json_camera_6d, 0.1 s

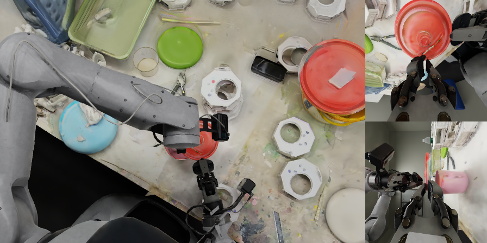R 56 112 1035, -21 -97 15, -1 15 99, 5. L -4 51 1017, 0 19 98, 4 98 -19, 0. Camera 1167, 0 -19 -98
{"right": {"position": [0.056, 0.112, 1.035], "rotation": [0.977, -0.207, 0.041, -0.008, 0.155, 0.988], "gripper": 0.005}, "left": {"position": [-0.004, 0.051, 1.017], "rotation": [0.999, -0.041, 0.007, 0.042, 0.981, -0.188], "gripper": 0.000}}

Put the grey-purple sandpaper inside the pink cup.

{"right": {"position": [0.027, 0.115, 1.035], "rotation": [0.977, -0.207, 0.046, -0.013, 0.155, 0.988], "gripper": 0.000}, "left": {"position": [-0.004, 0.051, 1.017], "rotation": [0.999, -0.041, 0.008, 0.042, 0.981, -0.187], "gripper": 0.000}}
